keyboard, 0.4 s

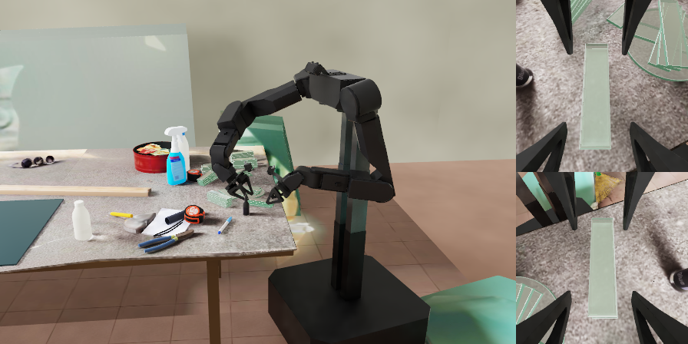R -40 772 1832, 68 70 -22, -31 0 -95, 61. L 54 776 1804, -67 71 22, 32 0 95, 62. Camera 809, 0 34 94, 100 0 0

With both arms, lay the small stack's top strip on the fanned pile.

R> a2 r1 s1 x3 L> a2 r1 s1 x3
